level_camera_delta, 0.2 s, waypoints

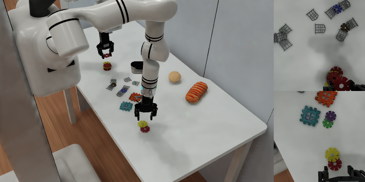R 34 840 811, -6 100 3, 99 6 9, 48. L -156 828 1246, 5 100 -7, -85 0 -53, 39. Camera 909, 0 65 76, 100 0 0

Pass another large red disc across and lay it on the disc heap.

R491517509497488493501 L500520502508502504489
